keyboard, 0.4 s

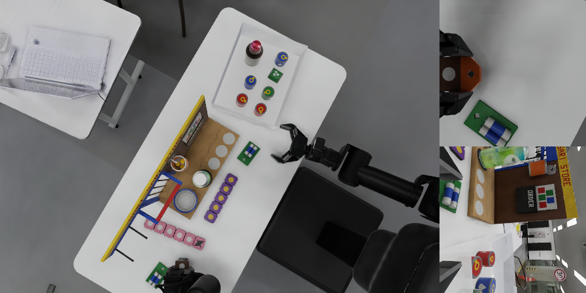R 195 1076 128, -94 12 33, 34 8 94, 107. L -135 1114 -348, 0 100 0, -100 0 5, 50. Camera 1151, 0 100 9, 100 0 0

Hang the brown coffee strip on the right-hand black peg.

L> r4 x21
